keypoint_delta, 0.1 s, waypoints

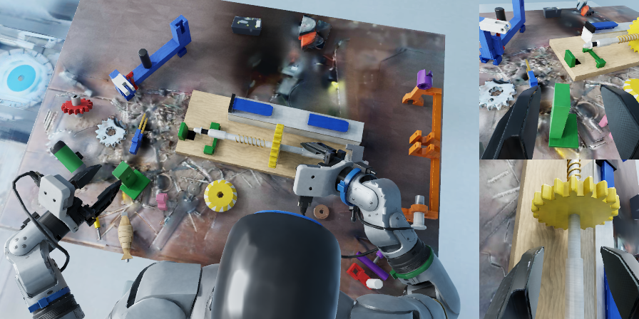R 117 778 258, -58 59 57, 13 -62 77, 45. L -231 743 212, 60 23 77, 80 -12 -59, 46. Camera 859, 0 95 31, 100 0 0

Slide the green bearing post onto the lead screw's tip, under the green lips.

R500500499501496507501500500 L495522495501507497493501503
